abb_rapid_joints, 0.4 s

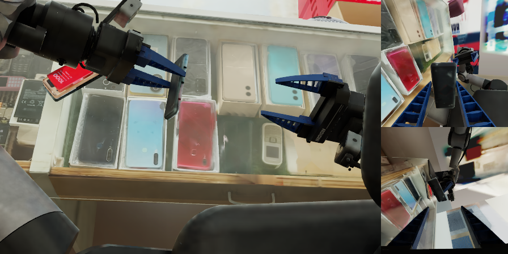R joints -8 -26 -4 -103 66 -72 -64, 353 -48 135, 22 97 5, 24 -11 97, 68. L joints -79 61 -94 -56 1 -81 -55, 407 122 115, -14 -92 -35, -20 -32 93, 48. Camera -14 188 690, 49 -14 -86, -7 -99 12
T_ROB_R: MoveAbsJ [-8.2,-25.8,-3.6,-103.3,65.9,-71.9,-63.7], vmax, fine, tool0;
T_ROB_R: g_MoveTo 68.2;
T_ROB_L: MoveAbsJ [-78.7,61.0,-94.5,-56.2,0.9,-81.0,-54.8], vmax, fine, tool0;
T_ROB_L: g_MoveTo 47.8;

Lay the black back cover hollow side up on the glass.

T_ROB_R: MoveAbsJ [-13.2,-26.4,0.6,-99.3,66.2,-72.9,-69.4], vmax, fine, tool0;
T_ROB_R: g_MoveTo 67.5;
T_ROB_L: MoveAbsJ [-74.9,61.9,-92.9,-60.4,5.2,-78.3,-53.9], vmax, fine, tool0;
T_ROB_L: g_MoveTo 37.1;
